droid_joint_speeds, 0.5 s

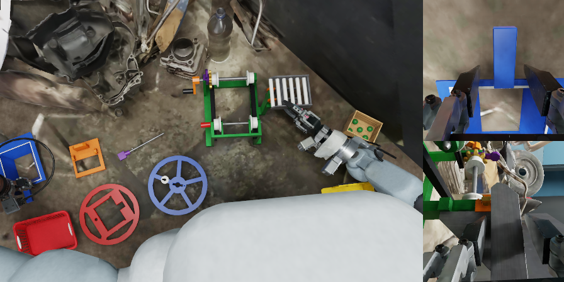R joints -55 45 -31 57 -61 14 63, 418 -208 195, 71 71 2, -4 1 100, 43. L joints 15 -23 87 -49 69 -29 -12, 244 658 43, 0 1 -100, -31 95 1, 46. Camera 104 48 1194, 22 -2 -98, -9 -100 0

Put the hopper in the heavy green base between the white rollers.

[0.00, 0.00, 0.00, 0.00, 0.00, 0.00, 0.00, 0.57, 0.02, -0.01, 0.00, 0.04, 0.00, 0.00, -0.05, 1.00]
